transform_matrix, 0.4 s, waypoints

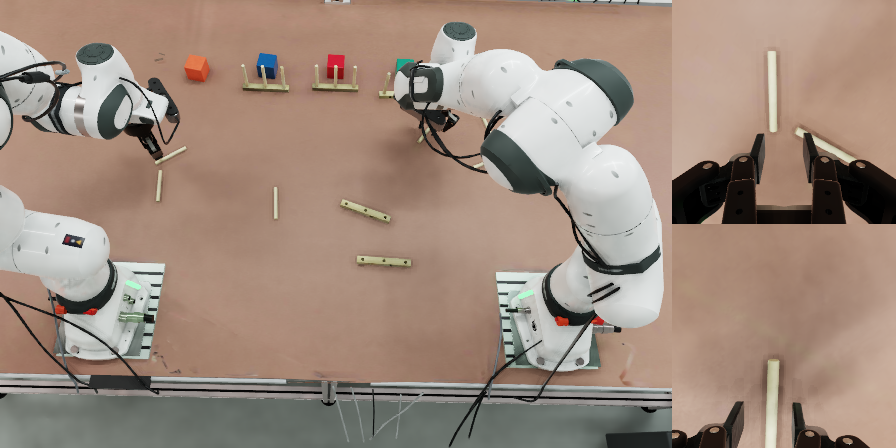R 483 -257 32, 0 0 -100, 57 82 0, 38. L 363 459 74, 0 0 -100, -82 -58 0, 35. Camera -315 0 1169, 40 -1 -91, 2 -100 2
right matrix: -0.823 0.569 0.001 0.483 0.569 0.823 0.003 -0.257 0.001 0.003 -1.000 0.032; gripper: 0.038
left matrix: 0.577 -0.817 -0.001 0.363 -0.817 -0.577 -0.002 0.459 0.001 0.002 -1.000 0.074; gripper: 0.035

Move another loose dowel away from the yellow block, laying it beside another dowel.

right matrix: -0.815 0.580 0.002 0.490 0.580 0.815 0.000 -0.259 -0.002 0.001 -1.000 0.016
left matrix: 0.578 -0.816 0.001 0.363 -0.816 -0.578 -0.002 0.459 0.002 0.000 -1.000 0.074; gripper: 0.036
